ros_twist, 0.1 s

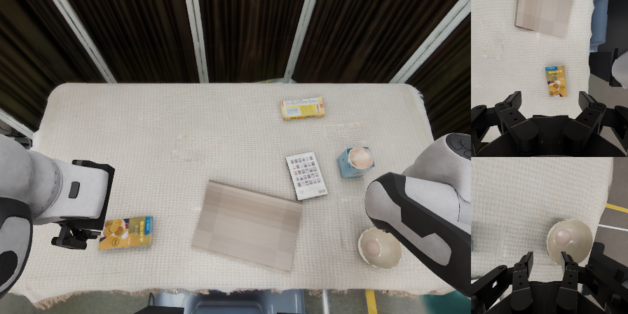R 374 -401 126, -21 -5 -98, -95 -21 22, 43. L 336 248 329, 3 1 -100, -100 0 -3, 85. Camera 260 -22 842, 35 2 -94, 5 -100 -1

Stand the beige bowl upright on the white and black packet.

right_twist: {linear: {x: -0.007, y: -0.009, z: -0.044}, angular: {x: 0.00, y: 0.06, z: -0.01}}
right_gripper: {position: 0.043}
left_twist: {linear: {x: 0.000, y: 0.000, z: 0.000}, angular: {x: 0.00, y: 0.00, z: 0.00}}
left_gripper: {position: 0.085}
